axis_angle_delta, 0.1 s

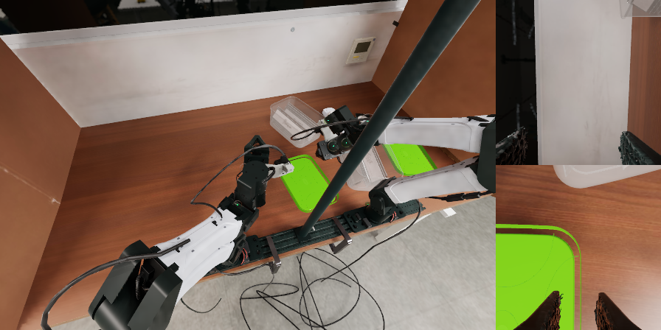R 254 -174 81, 48 5 -88, 9 -100 0, 23. L 236 94 214, 95 -32 -1, -1 1 -100, 57. Camera -168 234 667, 59 -16 -79, -26 -96 0

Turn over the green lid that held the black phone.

right position: 0.1 -0.1 -1.7; rotation: -0.15 -0.64 -0.75 0.2; gripper: 2.2
left position: 0.0 0.0 0.0; rotation: 1.00 -0.03 0.00 0.1; gripper: 5.6
